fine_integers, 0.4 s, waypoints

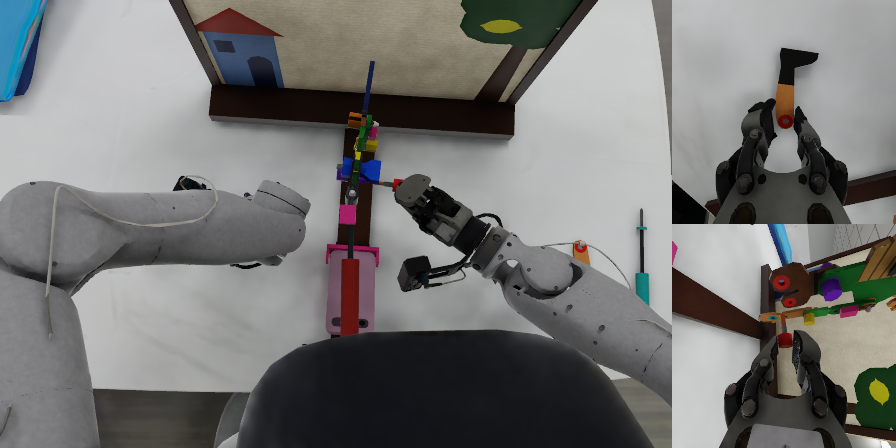R 408 -69 129, 57 81 -13, 30 -6 95, 19. L 376 217 28, 17 40 -90, 91 -41 0, 23. Camera 193 31 1072, 17 0 -99, 1 -100 0
40839,-6941,12908,9537,19928,19166,1938,37587,21679,2794,-23856,-15491,-5410,2318

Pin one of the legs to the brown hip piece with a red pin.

41965,-5489,13611,8718,20076,19192,0,38784,19221,5856,-25509,-16700,-3664,0
